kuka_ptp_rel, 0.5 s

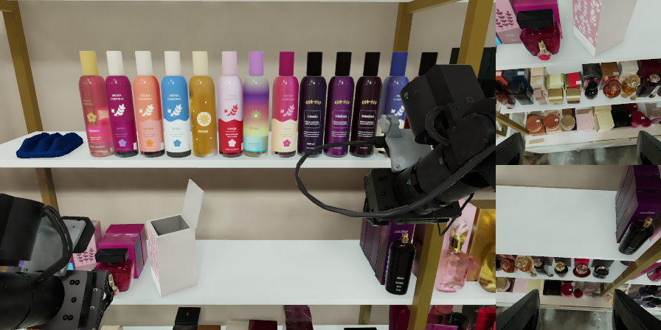R joints 9 72 99 -67 5 3, 315 -215 282, 76 3 -65, 5 -100 1, 49. L joints -6 47 57 -47 -1 -1, 264 225 176, 80 -6 -60, -8 -100 0, 75. Camera -124 -7 498, 95 -1 -32, -1 -100 0

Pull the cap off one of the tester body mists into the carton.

R: PTP_REL {A1 10.09, A2 0.76, A3 -0.35, A4 13.45, A5 9.98, A6 1.48}
R: GRIP(38.2)
L: PTP_REL {A1 -14.92, A2 -10.35, A3 -17.50, A4 21.64, A5 -14.72, A6 -2.31}
L: GRIP(74.2)
